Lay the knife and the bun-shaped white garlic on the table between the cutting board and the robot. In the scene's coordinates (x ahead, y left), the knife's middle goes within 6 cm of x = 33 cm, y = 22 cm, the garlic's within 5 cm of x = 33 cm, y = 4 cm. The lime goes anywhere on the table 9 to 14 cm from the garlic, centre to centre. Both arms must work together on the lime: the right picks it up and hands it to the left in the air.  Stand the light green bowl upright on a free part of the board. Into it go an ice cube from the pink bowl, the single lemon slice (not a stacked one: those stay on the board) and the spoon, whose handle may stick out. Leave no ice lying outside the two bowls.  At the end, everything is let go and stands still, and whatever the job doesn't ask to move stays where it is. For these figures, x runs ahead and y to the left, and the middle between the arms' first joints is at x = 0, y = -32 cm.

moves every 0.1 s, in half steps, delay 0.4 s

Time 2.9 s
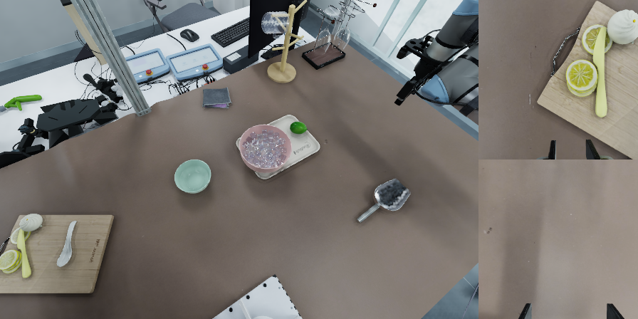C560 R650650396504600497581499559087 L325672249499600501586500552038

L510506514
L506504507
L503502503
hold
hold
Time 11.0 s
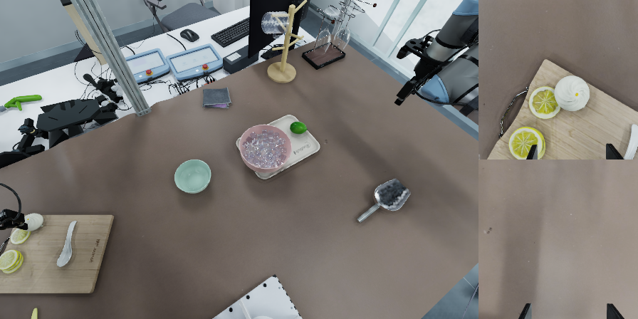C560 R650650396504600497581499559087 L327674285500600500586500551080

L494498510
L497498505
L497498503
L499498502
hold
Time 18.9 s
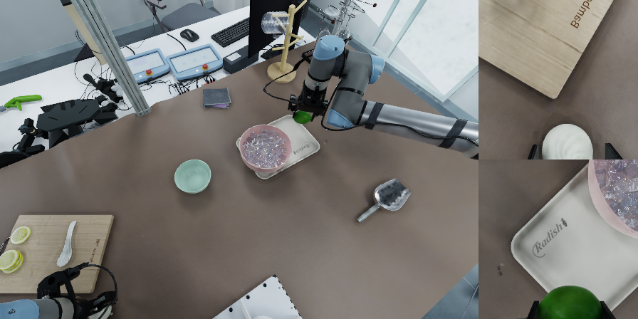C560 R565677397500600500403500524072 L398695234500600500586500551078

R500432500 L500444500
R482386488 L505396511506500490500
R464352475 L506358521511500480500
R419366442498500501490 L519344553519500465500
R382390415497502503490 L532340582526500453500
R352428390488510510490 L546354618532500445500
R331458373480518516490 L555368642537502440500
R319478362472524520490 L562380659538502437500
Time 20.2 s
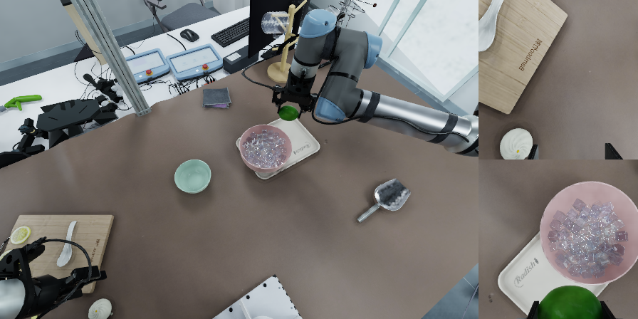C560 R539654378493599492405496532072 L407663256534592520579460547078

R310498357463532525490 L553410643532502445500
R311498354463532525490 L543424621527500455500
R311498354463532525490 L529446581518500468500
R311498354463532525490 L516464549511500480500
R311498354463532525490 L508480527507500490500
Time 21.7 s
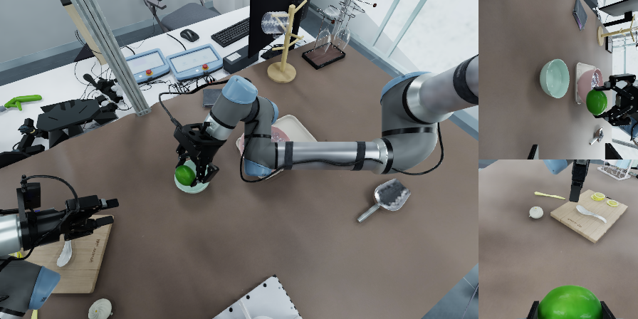C560 R456652317444573460436493577072 L421642292570558542549418530078

R438498449488510510490
R467498470493506504490
R483500484
R491500490
R496502493
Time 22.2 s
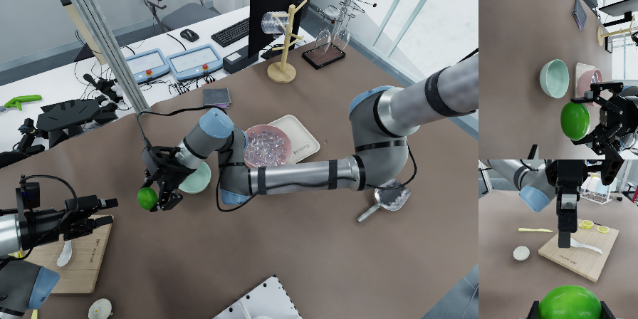C560 R433652300431560459448499585072 L420642292570558542549418530078

R496502495
R498502494
R498502494
R498500494
R498500494
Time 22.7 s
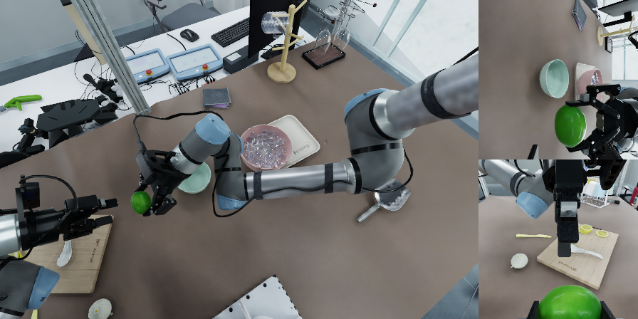C560 R430652298430558459449500586072 L420641292570558542549418530078

R498500494
R498500494
R498500494
R499500496
R497500497
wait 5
L523516514
L546532529
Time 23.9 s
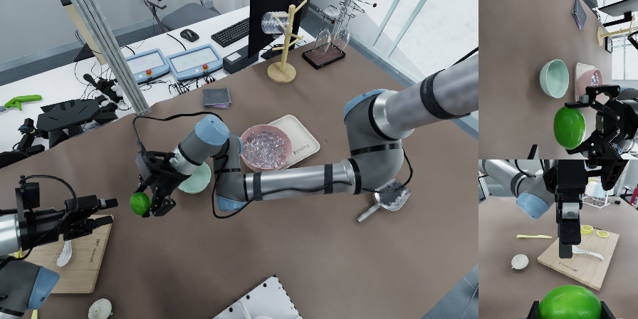C560 R429652297430558459449500586072 L420642292570558542549418530078

L566548542
L578558548
L573554544
L563548538
L545534527
L528522517
L515512510500500500469
L507506504500500500469
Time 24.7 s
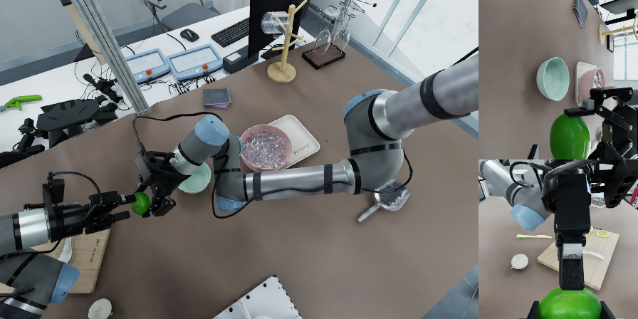C560 R429652297430558459449500586072 L429648297570558542549418530078

L503502503500500500469
hold
L500500500500500500485
L500498500502502499493
L500498500502502499493
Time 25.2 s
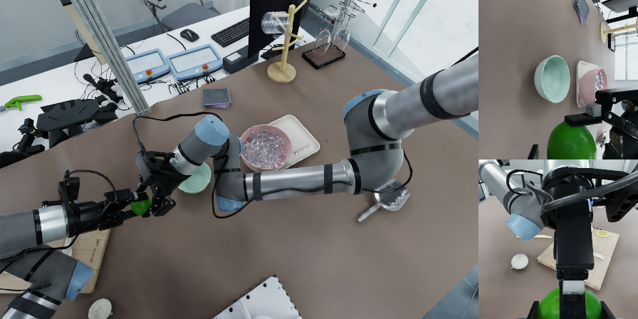C560 R429652297430558459449500586072 L434652300570558542549418530070

R502500499500500500515 L500498500502500499460
R502498499500500500515 L500496500502500499460
R502498499500500500515 L500496500500500500460
R502498499500500500515
R522482512500500500515 L479498479
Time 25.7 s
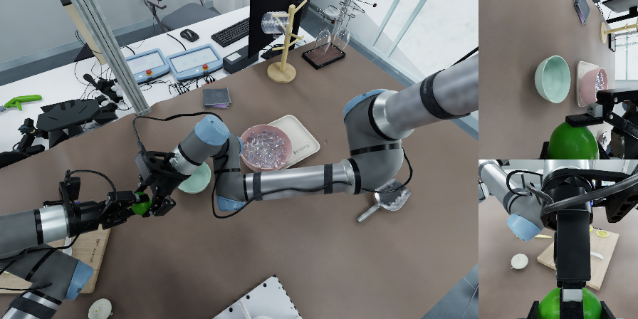C560 R429652297430558459449500586072 L433652300570558542549418530055

R545468527 L459500458499500502490
R586458555507494496460 L443516410486500523490
R620452578512488490460 L435532373475500543490
R649468599522480481460 L442552340464500562490
R665486613530472475490 L454568318457502575490
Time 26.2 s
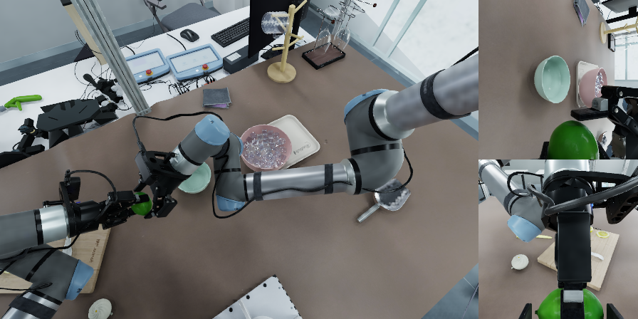C560 R430651297430558459449500586087 L433652300570558542549418530055

R676504621537466469460 L465578304453502582490
R681516623543464467473 L471582296449502585490
R681522625544462465487 L473598304448502588490
R684524627544462465488 L474612312446502588490
R684526627544460465495 L478630350453502576490
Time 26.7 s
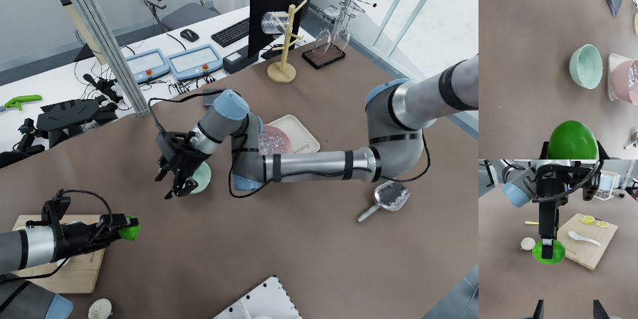C560 R450646311438567459441496581047 L425659279551580531568440541055

R684526629543460463500 L482646385462502565490
R686528628543460463500 L487630427475502543490
R686528628543460463500 L492610459485502527490
R686530628543460463500 L493586477492502515490
R686534628543460463500 L497566488496500507490
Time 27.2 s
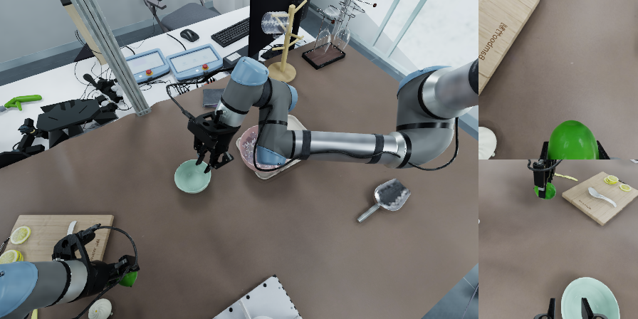C560 R475649328458584466427491567034 L422675255515598509584482551055

R678552622543462463500 L498542494
R672570615543462463500 L499526498
R643578593537466469500 L500512500500500500522
R617580575532470472500 L500506500500500500522
R578562547522480481500 L501502502500500500522
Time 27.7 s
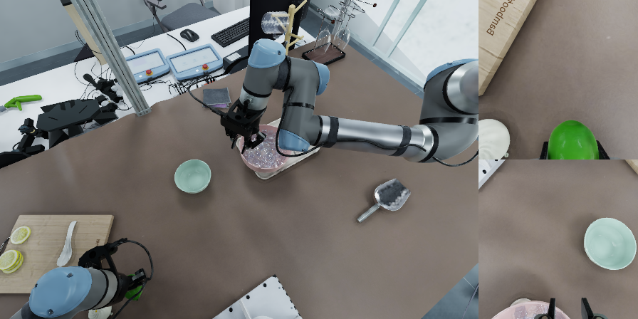C560 R502654348481596481413492549034 L421691247500600500586500551055

R547542528513488488500 L499500502500500500522
R525524514509494493500 L499500502500500500516
R512514507503496497500 L498498501
R507508502
R504506501
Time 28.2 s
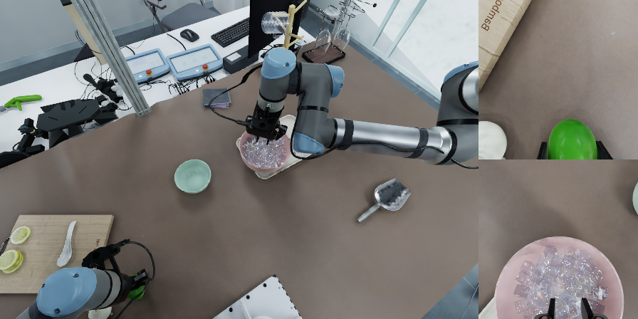C560 R522664361498600498406499533034 L421693247500600500586500551068

R502504501
R502504499
hold
hold
hold
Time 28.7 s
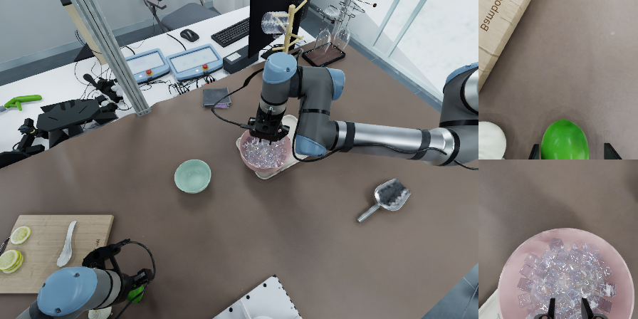C560 R524666362500600500405500531034 L421693247500600500586500551076

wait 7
R505522496 L500474500
R510546491500496500500 L500444500
R510558491 L484404511500504500460
R508562491 L466370520500508500460
R505556495 L425382544500516500460
R503548497 L389402563500522500490
R502542499 L359434582500526500476
R500538500 L339460593500528500492
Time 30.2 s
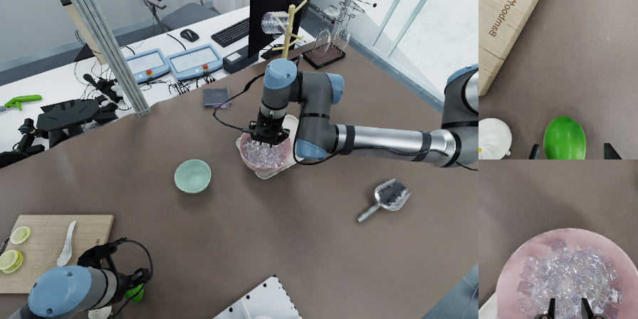C560 R525671362500600500404500529034 L421687248500600500586500550076

R500528500 L328480599500528500500
R500518500 L323490600500530500500
R500510500500500500478 L321494603500530500500
R500504500500500500478 L319496603500530500500
R500502500500500500478 L321498603500530500500
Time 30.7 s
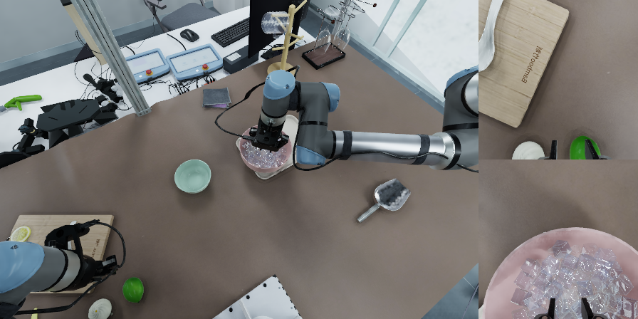C560 R526678361500600500404500528034 L404674257500600500591501541036

L323498602501530498500
R500498500500500500489 L347498589501526498500
R500498500500500500492 L369498575501522498500
R500478500500500500479 L411498552500514500500
R500460500500500500479 L445498532500508500500
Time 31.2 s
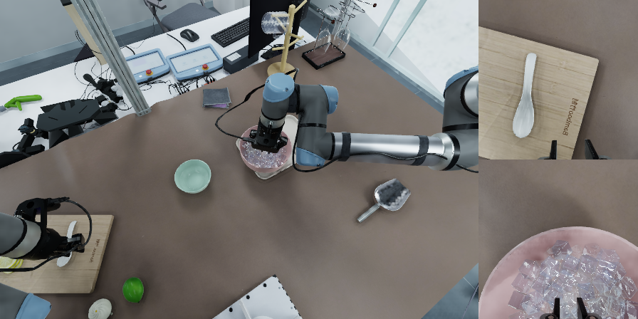C560 R526680361500600500404500528021 L374674274499600500597501524036

R493420498500500500479 L470498519
R484386496 L486498510
R463396488 L493498506
R445418480 L497498503
R451446483
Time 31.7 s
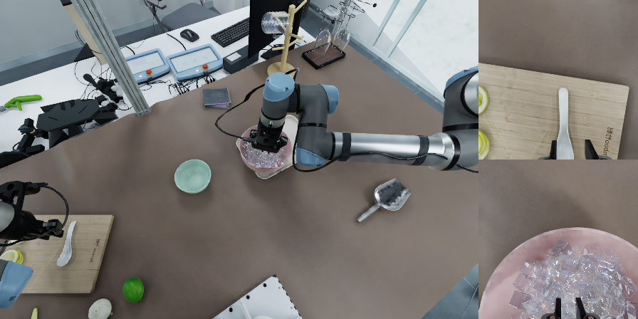C560 R526679361500600500404500528021 L360673282500600500599500516036

R463468488
R477480494
R487488498
R493492498
R496494499
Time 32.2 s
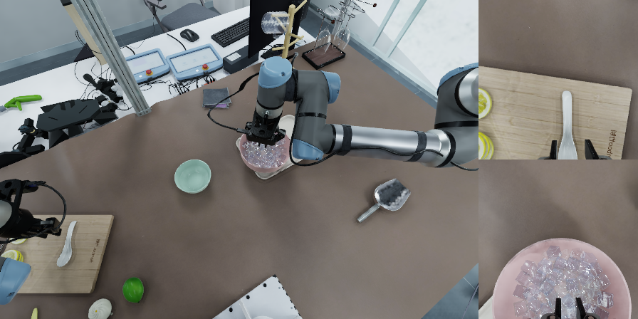C560 R521667359500600500404500528021 L358673283500600500599500516036

R498494501
R498496501
hold
hold
hold
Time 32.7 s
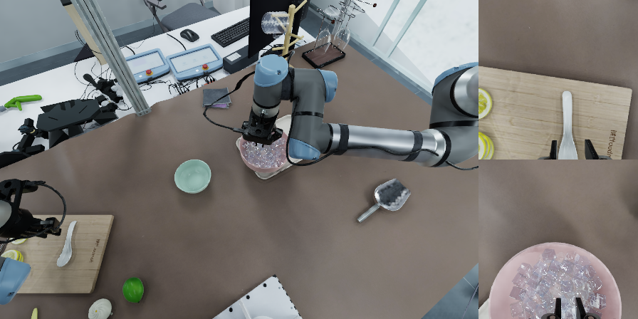C560 R519665358500600500404500528021 L358673283500600500599500516036

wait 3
R473496491 L501524504
R445496482 L500546506
R398494469 L498576507
R360496454 L498598507
R331496446 L499596504
R314498438 L499586502
R305506435 L501570502
R300516434 L501558502
R302528433 L501540502
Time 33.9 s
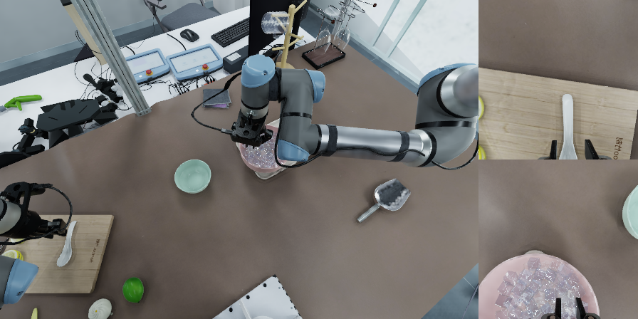C560 R508664356499600500404500528021 L358681284500600500599500515036

R305538435 L501526502
R332540442 L500514500500500500471
R357538451 L500508500500500500471
R402528463 L498504501500500500472
R439520476 L498500501
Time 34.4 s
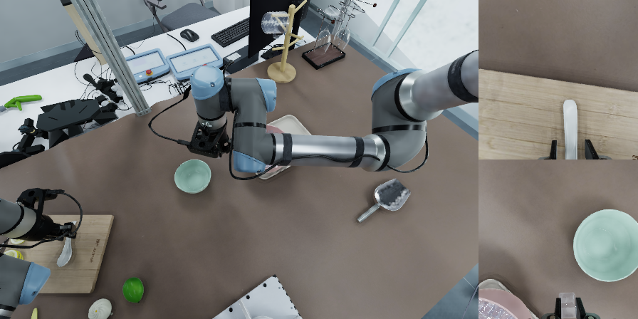C560 R479665347500600500404500528021 L358691284500600500599500515036

R467512485 L498498501500500500487
R483508490 L500498500500500500494
R492506494 L500484500500500500486
R496504495 L500468500500500500486
R499504498 L500440500500500500486
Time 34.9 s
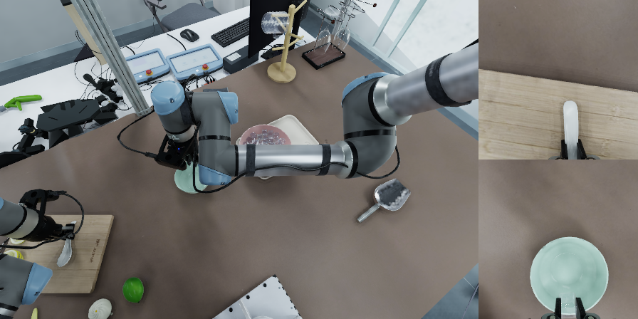C560 R460669341500600500404500529021 L358692284500600500599500515014

L498414501
L496408499
L496408499
L496430499
L498452499
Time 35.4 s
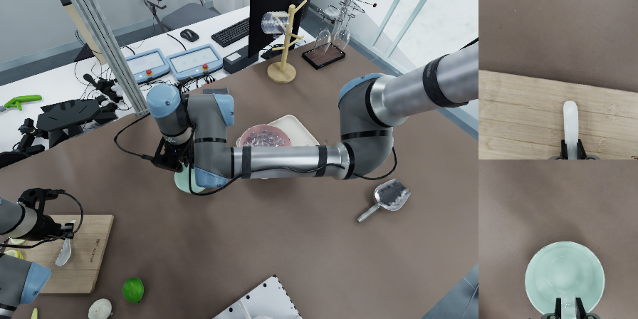C560 R458670340500600500404500528020 L359688284500600500599500515014

L498472499
L498484499
L498490499
L498494499
L498494499
